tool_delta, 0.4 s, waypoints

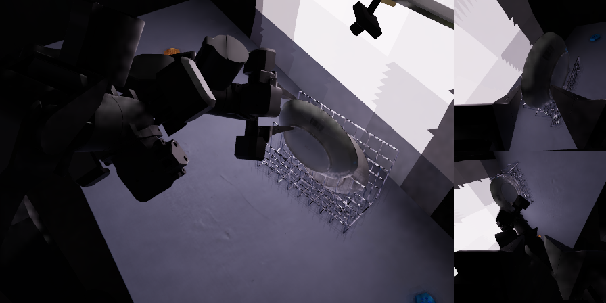R -84 413 381, 29 73 63, -83 52 -22, 33. L 109 563 554, 87 45 23, -11 61 -79, 45. Camera 791, 0 77 63, 100 0 0

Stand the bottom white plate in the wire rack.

R501501500499500500501 L496497507497498498491
